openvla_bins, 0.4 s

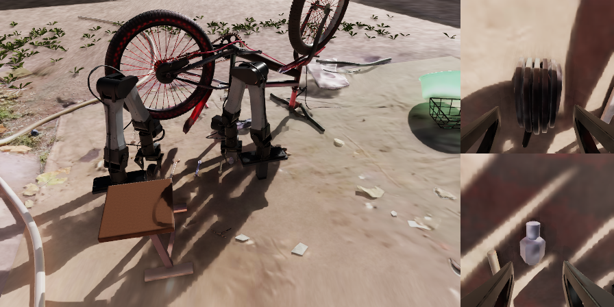R 8 26 1488, 2 81 58, 100 2 -6, 52. L -379 66 1437, -1 82 57, 100 4 -3, 78. Camera 951, 0 -80 -60

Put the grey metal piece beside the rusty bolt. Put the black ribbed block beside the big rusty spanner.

128 90 100 129 126 129 212 128 88 95 129 128 128 239
